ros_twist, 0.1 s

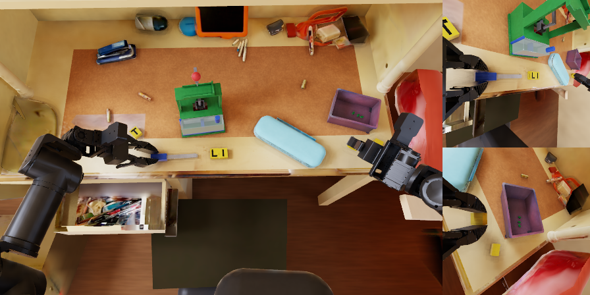R 478 -349 47, 57 6 -82, -33 -90 -29, 25. L 458 257 20, 2 -72 -69, -100 -3 1, 20. Camera 150 58 974, 33 -1 -94, -2 -100 0

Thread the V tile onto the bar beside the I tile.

right_twist: {linear: {x: -0.013, y: 0.010, z: 0.001}, angular: {x: -0.27, y: -1.05, z: 0.80}}
right_gripper: {position: 0.000}
left_twist: {linear: {x: 0.000, y: 0.000, z: 0.000}, angular: {x: 0.00, y: 0.00, z: 0.00}}
left_gripper: {position: 0.000}
